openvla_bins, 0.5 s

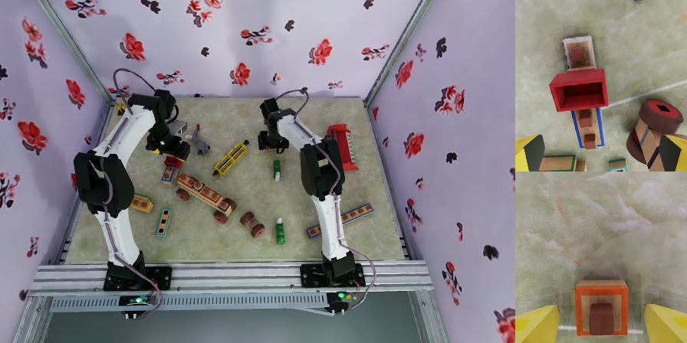R 57 -101 1077, -6 25 97, 99 -8 8, 57. L -295 -58 931, 1 49 87, 95 27 -15, 78. Camera 912, 2 -48 -88

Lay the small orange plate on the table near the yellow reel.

128 127 126 127 129 129 156 125 130 136 129 122 119 213
